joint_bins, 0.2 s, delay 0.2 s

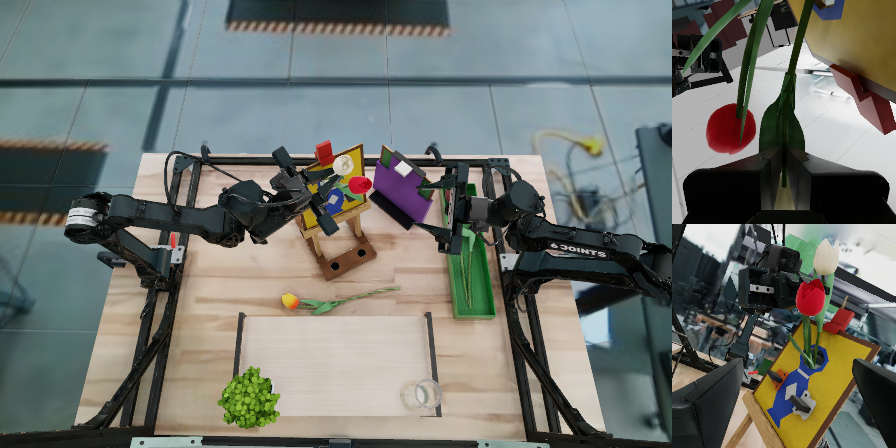R joints -29 50 16 48 -30 -17, 76 -158 300, -1 98 22, 91 -8 41, 69. L joints 4 88 62 37 -30 25, 104 8 384, 54 -82 20, 76 58 30, 4. Camera -311 7 1040, 42 1 -91, 1 -100 0

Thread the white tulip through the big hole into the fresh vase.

128 128 128 128 128 128 224 129 128 128 128 129 128 0
